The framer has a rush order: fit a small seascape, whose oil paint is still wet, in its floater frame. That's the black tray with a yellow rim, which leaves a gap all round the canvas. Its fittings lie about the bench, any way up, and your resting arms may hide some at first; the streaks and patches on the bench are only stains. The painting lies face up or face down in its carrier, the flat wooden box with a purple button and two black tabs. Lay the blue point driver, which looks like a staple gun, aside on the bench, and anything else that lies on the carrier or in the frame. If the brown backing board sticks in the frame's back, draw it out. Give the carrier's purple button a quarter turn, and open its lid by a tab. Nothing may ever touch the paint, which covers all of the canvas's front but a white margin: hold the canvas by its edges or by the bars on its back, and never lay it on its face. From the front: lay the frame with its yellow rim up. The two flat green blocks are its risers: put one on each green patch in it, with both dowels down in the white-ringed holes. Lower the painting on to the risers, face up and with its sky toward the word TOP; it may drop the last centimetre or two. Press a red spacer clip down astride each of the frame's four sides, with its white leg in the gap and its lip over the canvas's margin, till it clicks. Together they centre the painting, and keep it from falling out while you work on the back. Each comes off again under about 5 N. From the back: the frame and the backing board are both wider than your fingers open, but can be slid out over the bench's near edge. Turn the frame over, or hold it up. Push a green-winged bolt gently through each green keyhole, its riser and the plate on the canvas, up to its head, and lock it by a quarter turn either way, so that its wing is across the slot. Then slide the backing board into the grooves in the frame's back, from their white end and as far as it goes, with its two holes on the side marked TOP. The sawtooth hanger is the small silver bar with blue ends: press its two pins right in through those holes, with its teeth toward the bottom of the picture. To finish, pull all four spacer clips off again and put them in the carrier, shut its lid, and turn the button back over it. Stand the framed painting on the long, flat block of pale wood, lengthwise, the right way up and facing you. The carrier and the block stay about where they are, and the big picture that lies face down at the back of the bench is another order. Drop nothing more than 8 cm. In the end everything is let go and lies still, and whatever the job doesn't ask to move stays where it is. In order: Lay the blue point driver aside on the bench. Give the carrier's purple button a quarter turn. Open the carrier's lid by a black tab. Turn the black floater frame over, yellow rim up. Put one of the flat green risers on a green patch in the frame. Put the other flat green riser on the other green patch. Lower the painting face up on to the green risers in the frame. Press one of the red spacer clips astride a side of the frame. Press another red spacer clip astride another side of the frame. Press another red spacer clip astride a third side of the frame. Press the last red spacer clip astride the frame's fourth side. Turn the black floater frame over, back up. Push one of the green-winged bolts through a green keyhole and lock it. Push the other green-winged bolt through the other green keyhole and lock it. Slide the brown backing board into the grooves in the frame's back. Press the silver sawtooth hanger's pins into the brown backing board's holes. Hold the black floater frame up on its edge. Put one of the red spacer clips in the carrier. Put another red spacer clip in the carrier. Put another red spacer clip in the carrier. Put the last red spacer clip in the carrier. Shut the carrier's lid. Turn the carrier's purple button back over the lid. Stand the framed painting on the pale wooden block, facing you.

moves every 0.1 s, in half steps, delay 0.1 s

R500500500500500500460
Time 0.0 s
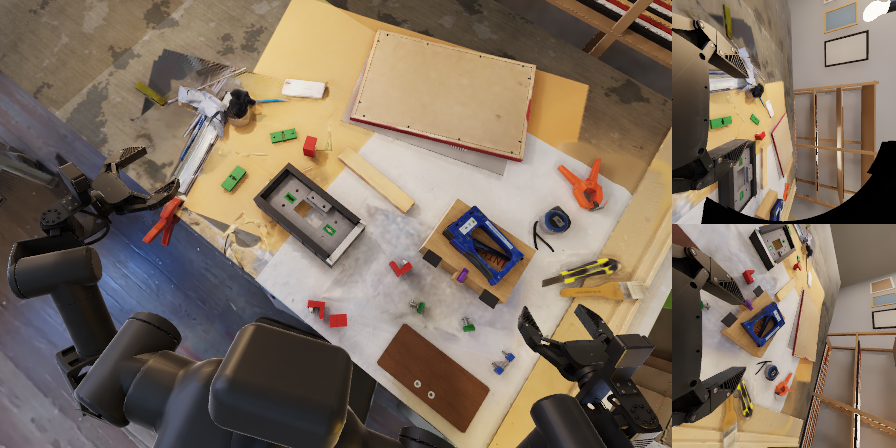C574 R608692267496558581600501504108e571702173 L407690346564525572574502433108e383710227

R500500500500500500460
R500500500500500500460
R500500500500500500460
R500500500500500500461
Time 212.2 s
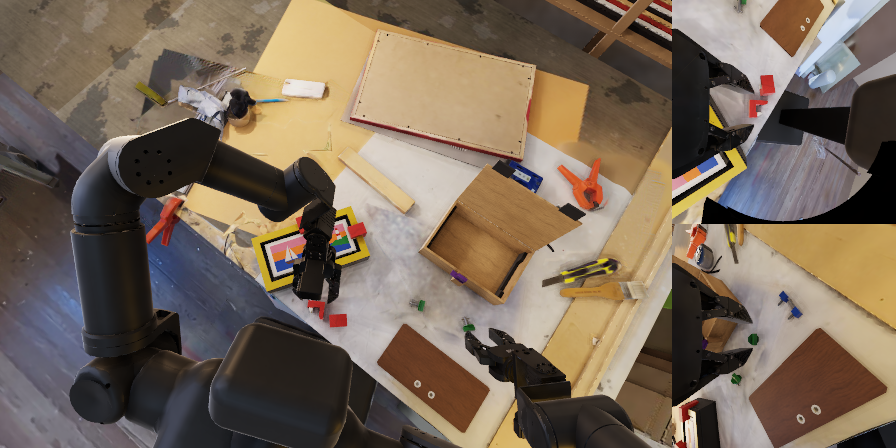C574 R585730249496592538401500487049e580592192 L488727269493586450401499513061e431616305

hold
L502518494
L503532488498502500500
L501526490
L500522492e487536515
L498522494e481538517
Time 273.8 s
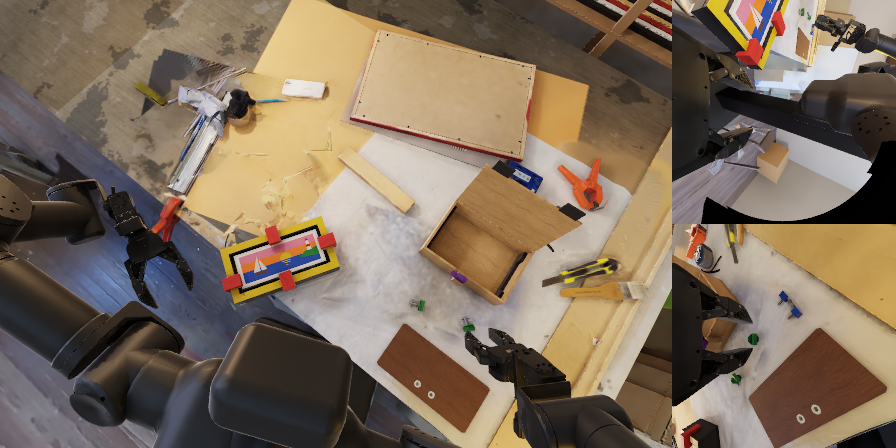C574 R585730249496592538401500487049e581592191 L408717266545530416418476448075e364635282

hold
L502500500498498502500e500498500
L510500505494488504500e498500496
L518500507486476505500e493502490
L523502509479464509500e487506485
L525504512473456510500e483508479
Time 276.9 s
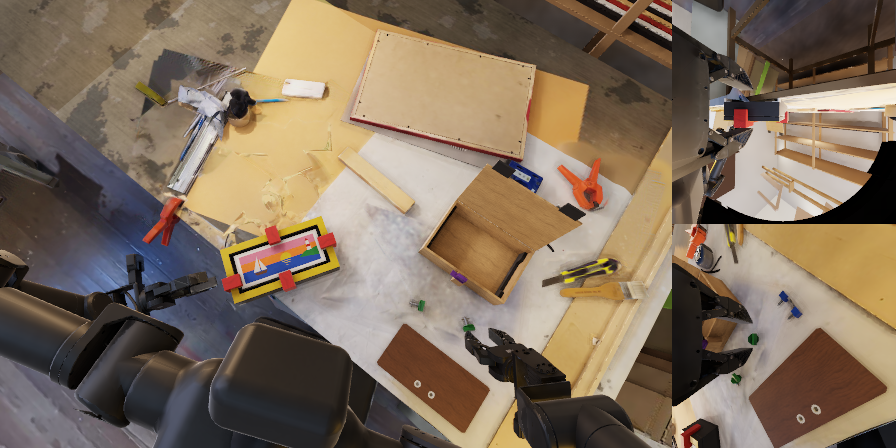C574 R585730249496592538401500487049e581592191 L426735284594501533501400500075e352649264

L527496510
L529498510
L529494510
L523496509
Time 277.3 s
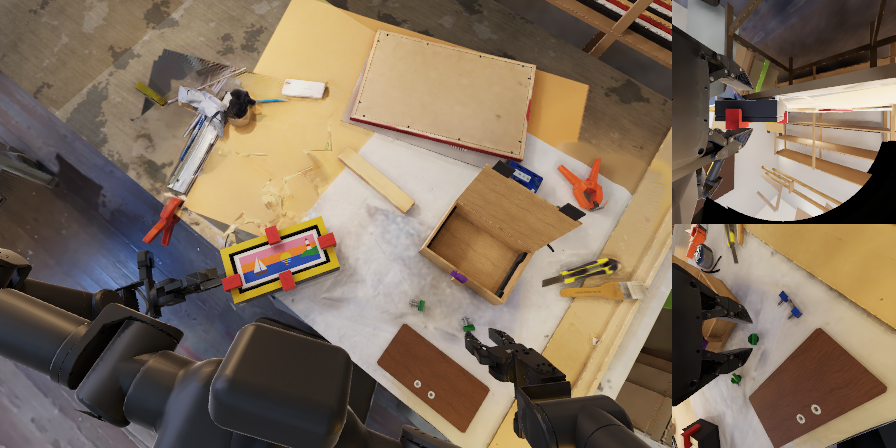C574 R585730249496592538401500487049e581592191 L431735286594500534500400500075e352650264

L520496507
L516498505
L514498505
L514498505
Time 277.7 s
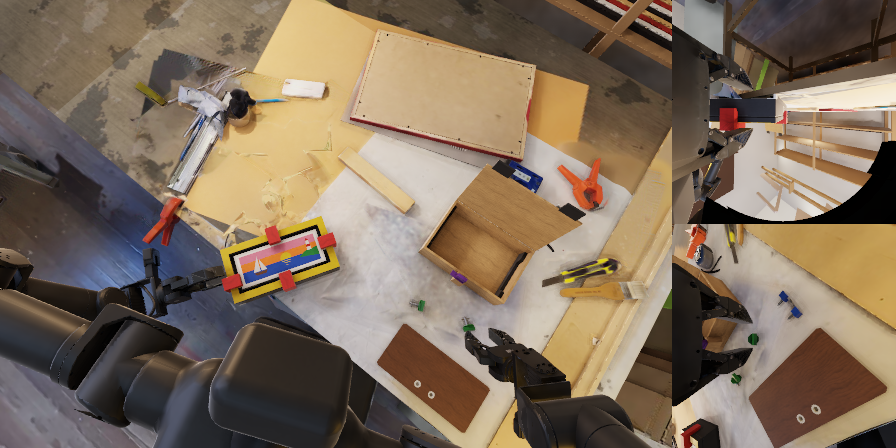C574 R585730249496592538401500487049e581592191 L434735287594500533500400500075e352651264

L514496505
L514496505
L510498503
L506498502500498498460
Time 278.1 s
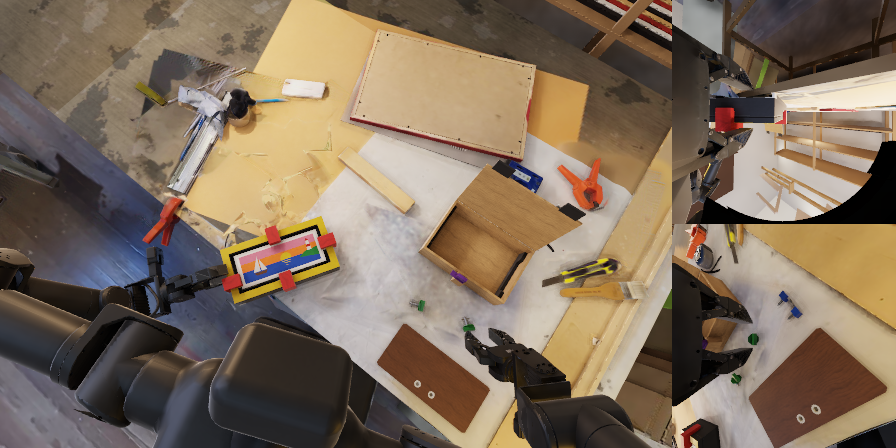C574 R585730249496592538401500487049e581592191 L436735288594500533500400500075e352651264

L504498500500498500460
L502498500500500500460
L500502500500500500460
L498502500500500500460
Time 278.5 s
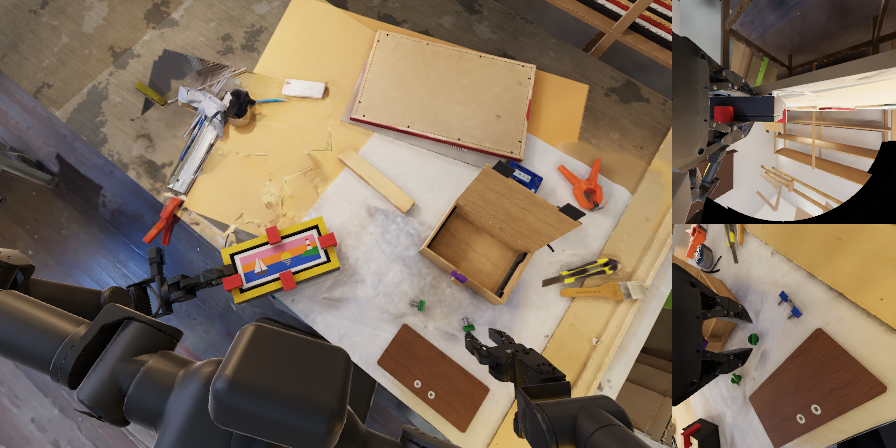C574 R585730249496592538401500487049e581592191 L437734288594499534499400500047e352651264

L498502500500500502460
L498502500500500502460
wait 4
L500474500
L502448498
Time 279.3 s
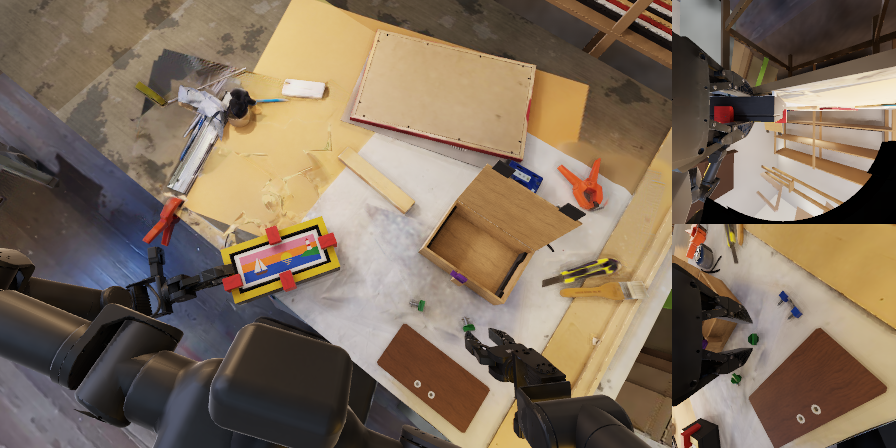C574 R585730249496592538401500487049e581592191 L437733288594501534501400500047e353648265

L513420489500502498490
L527404480500504494490
L532402476500506494490
L534404476500506496490
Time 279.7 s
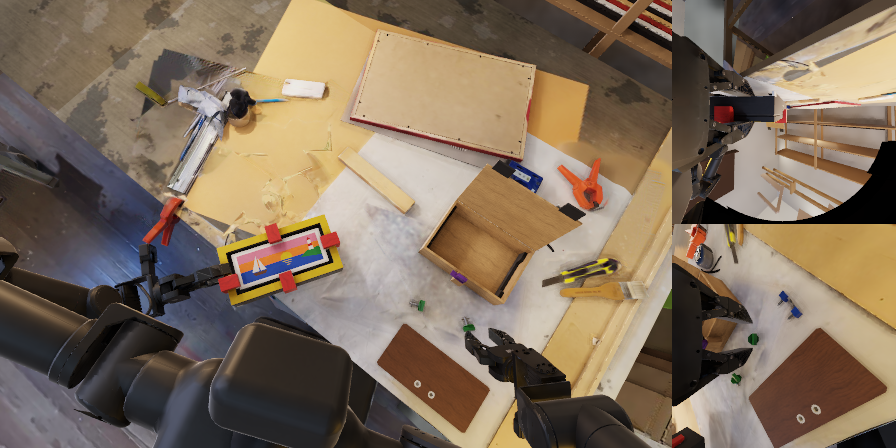C574 R585730249496592538401500487049e581592191 L440717285595502532502400500047e355635268

L523438487543504511490
L510474497587502523490
L502492498597498526490
L502492496595500526490
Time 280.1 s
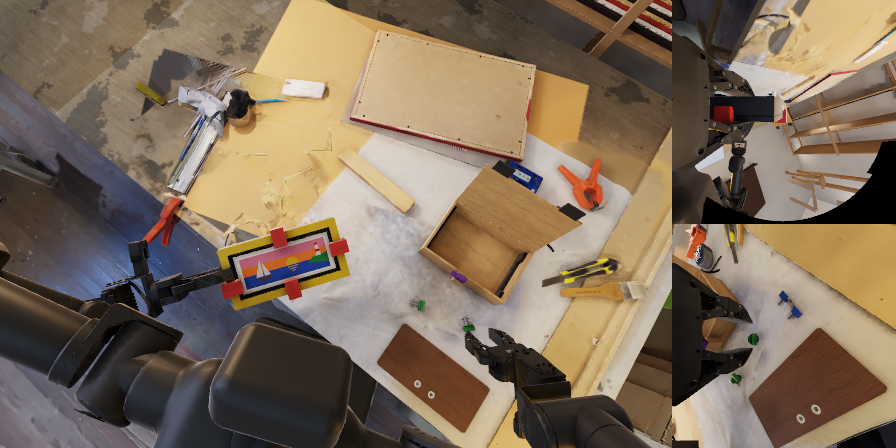C574 R585730249496592538401500487049e581592191 L442710284595502530517415451047e355633268

L500494498597500526490
L500494498601502526490
L500494498606502528490
L500490500618502531490e495528488
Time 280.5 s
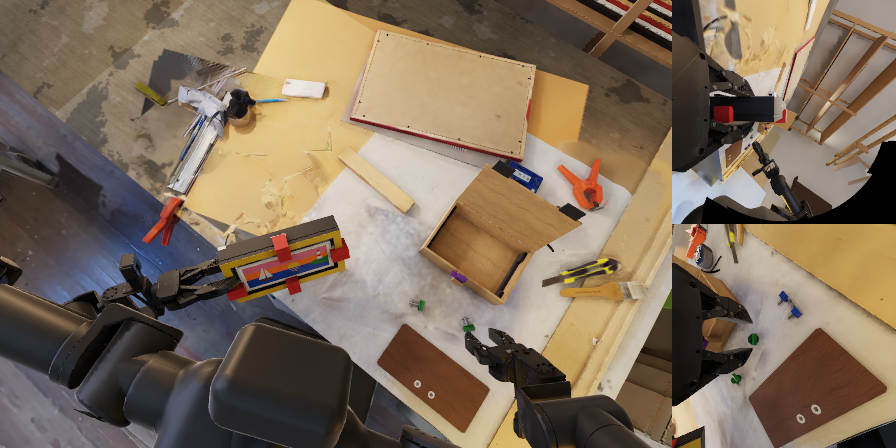C574 R585730249496592538401500487049e581592191 L443711283595503530528455415047e352643264

L498488502630502534490e496500492
L496486504644502537490
L491484510658502540490
L487476517668504540490e497430478
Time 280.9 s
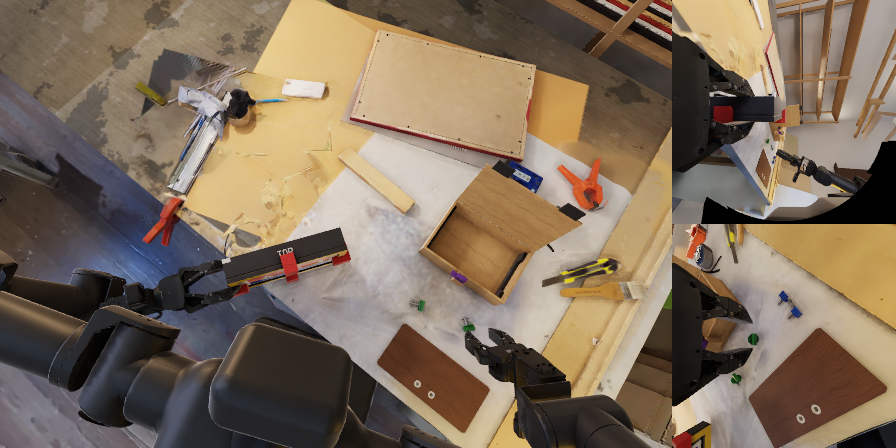C574 R585730249496592538401500487049e581592191 L444713281595506529528512405047e352643263

L491466521672504538490e498424472
L492466526664502536490e500430466
L503460512646506531490e500446468
L510466505630506530490e500466472
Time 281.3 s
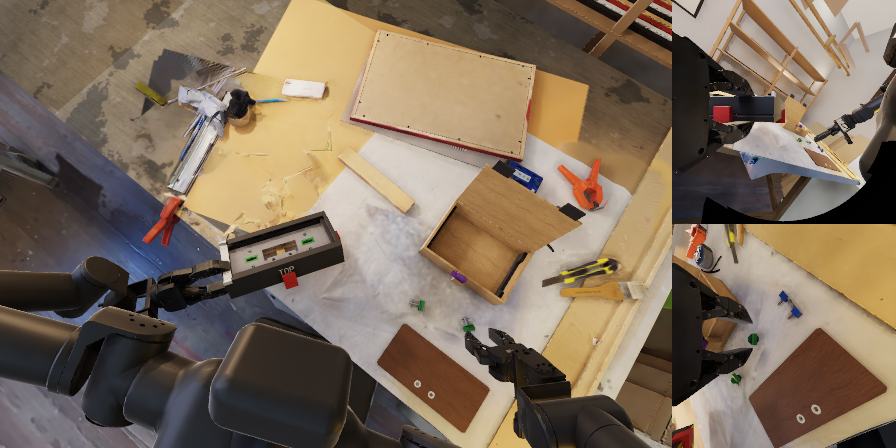C574 R585730249496592538401500487049e581592191 L441712283595504530507594466047e352633259

L527494490581504517490
L542518474532506504490
L536520476504506496490
L531528478500504496490
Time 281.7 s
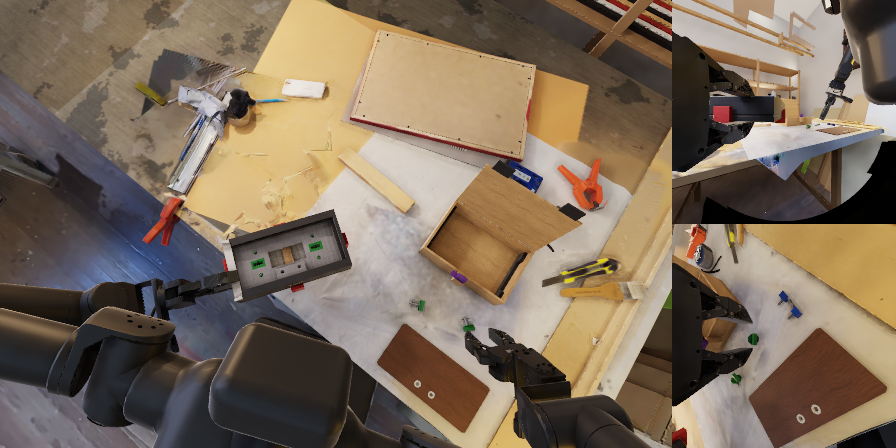C574 R585730249496592538401500487049e581592191 L447715280596501527499600500047e351636258

L534542476500504498490
L536542472500506498490
L525528481
L515524491
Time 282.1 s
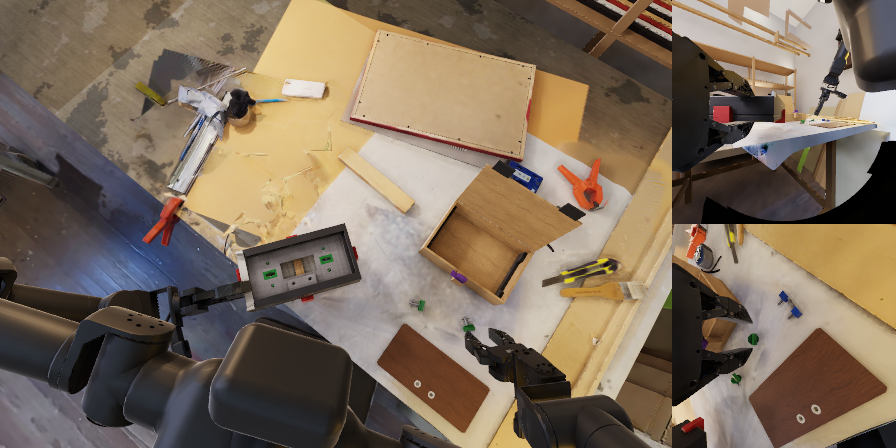C574 R585730249496592538401500487049e581592191 L452723275597501524499600500047e351646260

L508526498
L506522498
L506516498
L506512498
